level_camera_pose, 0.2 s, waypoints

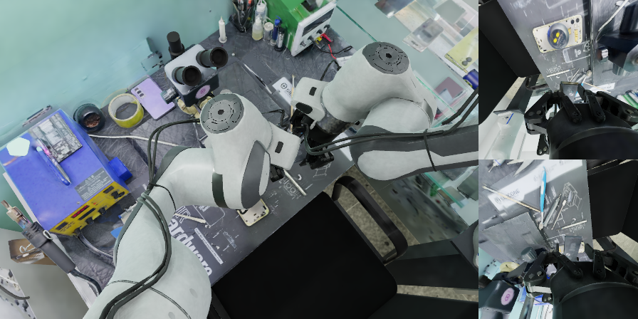R 142 779 286, -24 97 -9, 34 0 -94, 67. L 86 784 266, 32 94 11, -34 1 94, 41. Camera 937, 0 95 32, 100 0 0
R535695321476597491534500406067 L521696316532594511466501594041

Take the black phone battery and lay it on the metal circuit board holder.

R536695322476597491534499406066 L521696316532594511466500594001
